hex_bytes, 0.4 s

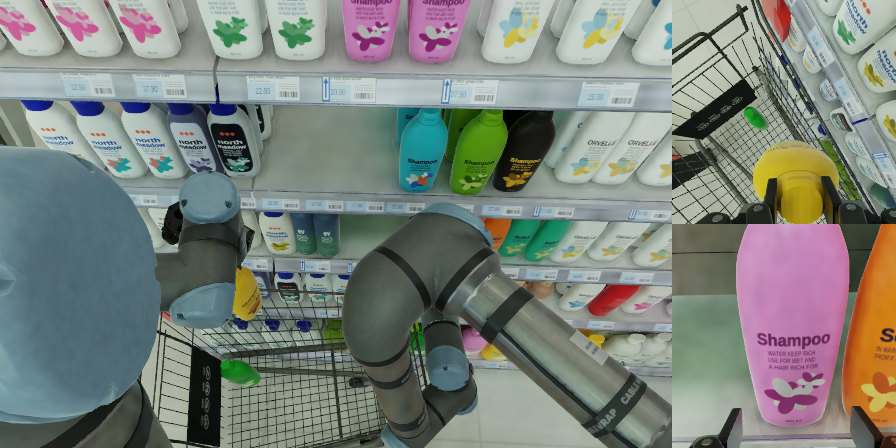R 202 993 494, 5 38 92, 100 1 -6, 76. L -218 794 377, -14 98 12, 51 -3 86, 33. Camera 749, -2 85 52, 100 2 0

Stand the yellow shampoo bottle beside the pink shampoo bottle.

80080080080080080022D7F87FC7A87FA821872FFF
